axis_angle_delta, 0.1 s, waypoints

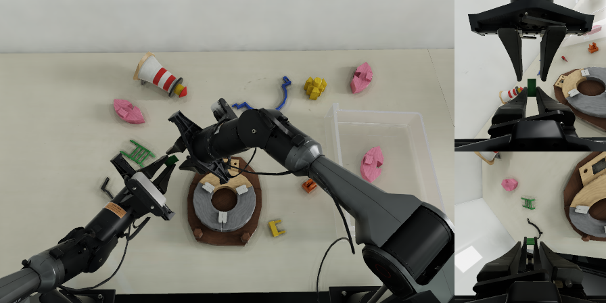R 287 83 208, 9 69 -72, -55 -57 -61, 33. L 279 114 185, 82 -51 -27, -56 -57 -61, 16. Camera 9 -10 834, 42 -1 -91, -1 -100 0

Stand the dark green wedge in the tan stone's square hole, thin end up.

right position: 0.2 0.2 -0.6; rotation: -0.62 -0.41 0.67 0.4; gripper: 3.2
left position: 0.0 0.0 0.0; rotation: -0.17 0.47 0.86 0.7; gripper: 0.0
